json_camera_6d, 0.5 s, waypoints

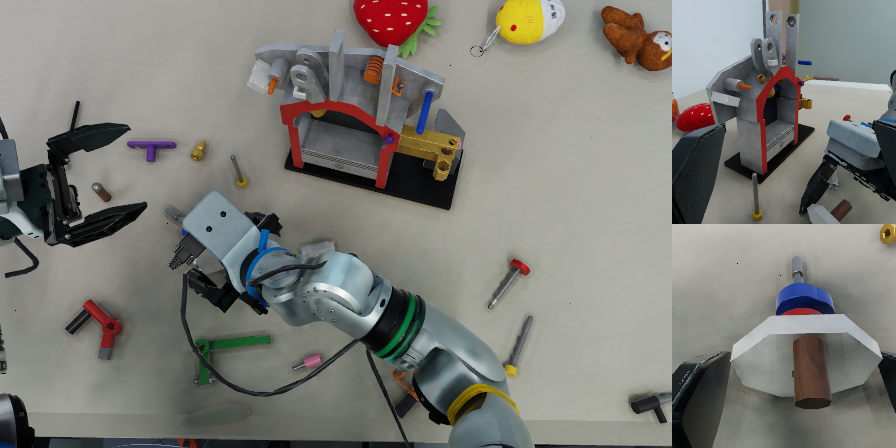R -138 27 665, -59 -20 78, 62 -73 29, 82. L -199 -52 538, 94 -34 1, 33 88 -35, 82. Camera 663, 0 -36 -93
{"right": {"position": [-0.138, 0.027, 0.665], "rotation": [-0.513, -0.655, -0.554, 0.620, -0.730, 0.289], "gripper": 0.082}, "left": {"position": [-0.199, -0.052, 0.538], "rotation": [-0.111, -0.333, -0.936, 0.326, 0.878, -0.351], "gripper": 0.082}}

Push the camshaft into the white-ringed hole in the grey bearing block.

{"right": {"position": [-0.142, 0.025, 0.669], "rotation": [-0.509, -0.654, -0.560, 0.620, -0.730, 0.289], "gripper": 0.025}, "left": {"position": [-0.199, -0.052, 0.538], "rotation": [-0.111, -0.334, -0.936, 0.325, 0.878, -0.352], "gripper": 0.082}}
